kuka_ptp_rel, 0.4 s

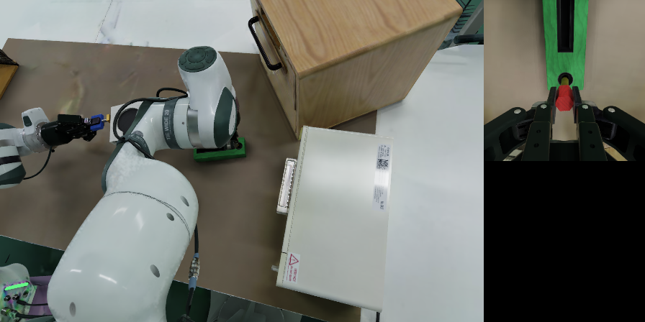R joints -20 13 24 -115 -5 126 -96, 585 -339 95, 0 1 -100, 97 25 0, 20. L joints -20 16 6 -134 -120 103 61, 557 78 145, 37 -93 0, 3 2 100, 15. Camera 296 -560 810, 29 24 -93, 21 -96 -18

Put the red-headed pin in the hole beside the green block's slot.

R: PTP_REL {A1 0.36, A2 1.64, A3 -0.41, A4 -1.14, A5 -0.91, A6 2.64, A7 0.63}
R: GRIP(0.0)
L: GRIP(0.1)
